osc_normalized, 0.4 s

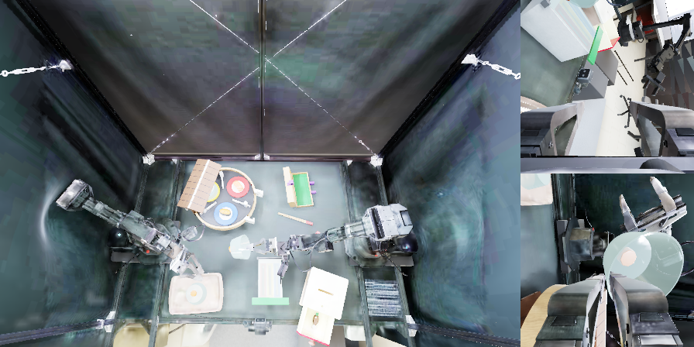R -54 46 210, -10 99 -8, -1 8 100, 2. L -153 211 253, -48 -77 -43, -48 -18 86, 50. Camera -221 -1 1245, 42 1 -91, 1 -100 0

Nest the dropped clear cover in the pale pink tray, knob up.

[0.030, -0.237, 0.214, 0.391, 0.030, -0.012, 1.00, 0.146, -0.141, 0.070, -0.199, 0.290, 0.311, -0.62]
